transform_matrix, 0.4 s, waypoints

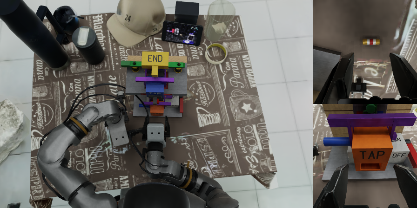R 278 17 74, 92 -3 -39, -3 -100 0, 57. L 269 147 50, 0 0 -100, -28 96 0, 42. Camera 103 1 873, 27 2 -96, 1 -100 -2
right matrix: 0.394 -0.031 0.919 0.278 -0.015 -1.000 -0.028 0.017 0.919 -0.003 -0.394 0.074; gripper: 0.057
left matrix: -0.961 -0.278 0.004 0.269 -0.278 0.961 -0.002 0.147 -0.003 -0.003 -1.000 0.050; gripper: 0.042

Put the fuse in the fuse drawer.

right matrix: 0.393 -0.031 0.919 0.278 -0.016 -1.000 -0.027 0.017 0.919 -0.004 -0.393 0.074
left matrix: -0.962 -0.272 0.001 0.267 -0.272 0.962 0.008 0.148 -0.003 0.008 -1.000 0.016; gripper: 0.041
